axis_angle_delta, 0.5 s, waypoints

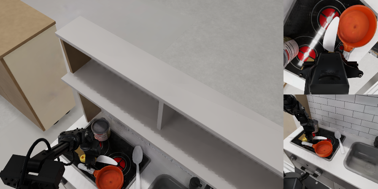R 236 123 38, 2 -9 -100, -81 -59 4, 19. Camera 62 -228 866, 47 38 -80, 63 -78 0

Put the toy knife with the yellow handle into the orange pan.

position: 0.1 -0.3 2.5; rotation: -0.67 -0.71 -0.23 5.8; gripper: 0.0
